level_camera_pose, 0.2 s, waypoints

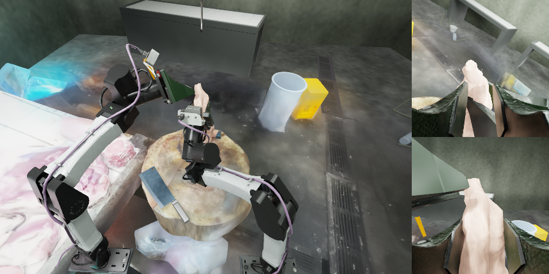R -7 384 518, 13 -57 81, 98 -6 -20, 48. L -46 338 530, 91 -18 36, 27 -40 -88, 33. Camera 825, 2 73 69, 100 -2 0
R498596380513443581598494480048 L488585382591482536527460412033

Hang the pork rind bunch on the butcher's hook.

R499594378514440579598498481010 L485582379591479535526465410033
